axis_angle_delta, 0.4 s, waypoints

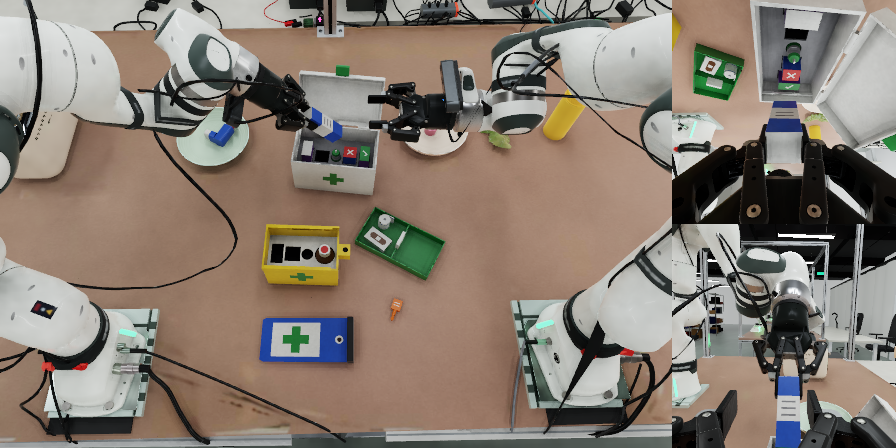R 413 -82 291, 2 100 1, 100 -2 1, 64. L 433 46 245, -3 -70 -72, 100 -5 0, 33. Camera -231 7 1070, 44 -1 -90, -3 -100 0

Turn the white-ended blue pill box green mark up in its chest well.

right position: -0.1 0.3 -0.4; rotation: -0.51 0.79 0.35 0.7; gripper: 6.4
left position: -0.9 1.3 2.9; rotation: -1.00 -0.04 0.05 21.9; gripper: 0.0
